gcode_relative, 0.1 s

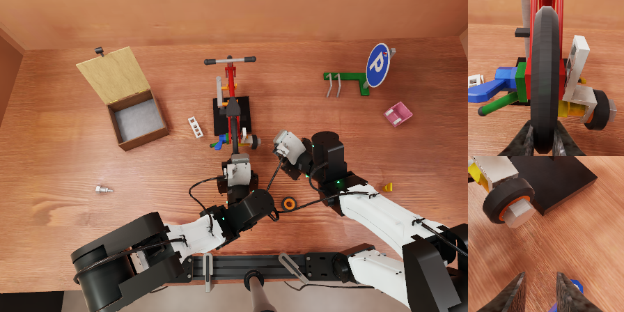R 315 -94 79, 60 52 -61, 75 -62 20, 23. L 281 30 111, 96 5 -26, 5 -100 0, 15. Camera 60 23 786, 32 2 -95, -1 -100 -2

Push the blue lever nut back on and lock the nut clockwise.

T1 G91 G1 X-3.9 Y-1.3 Z-3.1 A0.5 B4.4 C-6.4 S21.6
T2 G91 G1 X0.0 Y0.0 Z0.0 A0.0 B0.0 C0.0 S7.5
